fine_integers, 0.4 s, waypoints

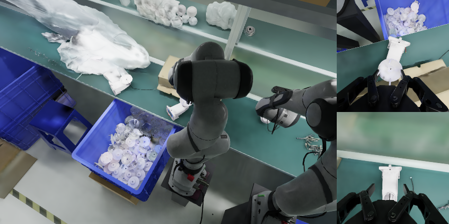R 522 -75 488, 39 6 -92, 14 -99 0, 88. L 350 404 509, -8 7 -99, 25 97 5, 72. Camera -329 188 1528, 46 23 -86, 45 -89 0
52211,-7518,48815,-30429,-2056,-6183,8840,35007,40370,50933,-3873,-30245,-876,7154

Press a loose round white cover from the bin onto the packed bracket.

52233,-7498,48818,-30432,-2058,-6205,8840,35252,40444,50154,-3930,-30258,-1001,3088
